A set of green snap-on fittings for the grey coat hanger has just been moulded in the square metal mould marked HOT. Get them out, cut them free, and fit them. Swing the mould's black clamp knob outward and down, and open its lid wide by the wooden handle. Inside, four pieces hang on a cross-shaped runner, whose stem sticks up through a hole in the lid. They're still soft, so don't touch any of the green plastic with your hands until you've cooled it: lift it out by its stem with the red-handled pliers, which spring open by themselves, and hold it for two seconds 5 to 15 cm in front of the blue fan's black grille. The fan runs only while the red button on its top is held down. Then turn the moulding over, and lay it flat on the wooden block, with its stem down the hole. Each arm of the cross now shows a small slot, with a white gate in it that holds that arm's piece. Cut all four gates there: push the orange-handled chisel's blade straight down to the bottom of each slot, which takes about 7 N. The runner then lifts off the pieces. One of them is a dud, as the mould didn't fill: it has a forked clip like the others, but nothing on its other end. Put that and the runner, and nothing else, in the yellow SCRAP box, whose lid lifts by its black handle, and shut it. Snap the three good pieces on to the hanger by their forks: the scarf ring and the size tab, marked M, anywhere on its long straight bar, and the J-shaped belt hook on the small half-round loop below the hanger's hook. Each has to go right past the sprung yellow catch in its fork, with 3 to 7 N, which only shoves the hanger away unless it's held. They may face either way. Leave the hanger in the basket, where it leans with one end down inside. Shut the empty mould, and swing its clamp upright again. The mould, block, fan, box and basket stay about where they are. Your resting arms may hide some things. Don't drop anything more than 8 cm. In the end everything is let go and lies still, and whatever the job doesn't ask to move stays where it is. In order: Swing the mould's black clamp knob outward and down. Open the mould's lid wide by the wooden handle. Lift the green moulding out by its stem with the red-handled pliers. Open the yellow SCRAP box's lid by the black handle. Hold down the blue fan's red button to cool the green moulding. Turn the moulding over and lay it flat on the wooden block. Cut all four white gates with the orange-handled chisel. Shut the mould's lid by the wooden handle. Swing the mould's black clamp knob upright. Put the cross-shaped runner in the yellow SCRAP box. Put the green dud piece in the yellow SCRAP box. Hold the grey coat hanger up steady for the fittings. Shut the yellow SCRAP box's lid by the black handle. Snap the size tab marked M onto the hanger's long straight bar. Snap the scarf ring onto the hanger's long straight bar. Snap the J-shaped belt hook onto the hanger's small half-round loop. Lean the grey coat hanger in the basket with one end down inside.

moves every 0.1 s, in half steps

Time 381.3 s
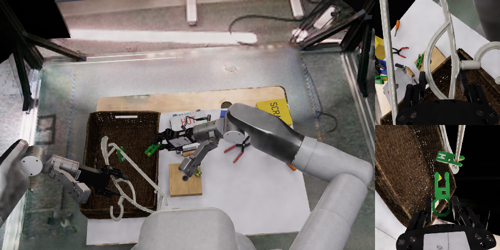C566 R468746344414551496450416522029e593705307 L444752312585551485456551426048e370687252

R472456523522470498490
R470456521522470496490
R470458519522470496490
R476474504514482499490
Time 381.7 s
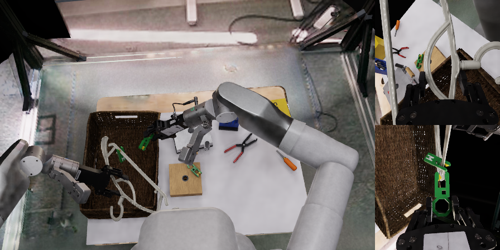C566 R463739347417554486446416499029e585701314 L444752312585551485456551426048e370687252

R482492494506494501490
R489502487
R490502483502496500490
R490504481
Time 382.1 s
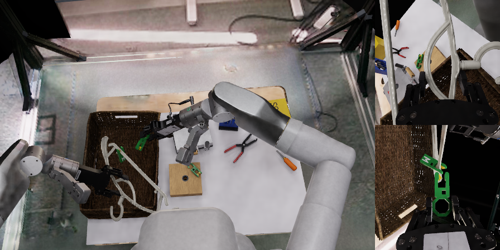C566 R461738346417554485446416496029e583701315 L444752312585551485456551426048e370687252

R490504481502496498490
R490504483
R493504489
R499502494
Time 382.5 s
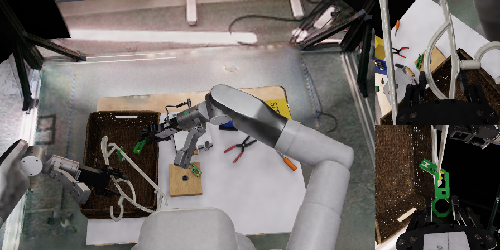C566 R459738344417554485446416495029e583701315 L444752312585551485456551426048e370687252

R500502496
hold
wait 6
R499504490496506500490
R496508480494512499490
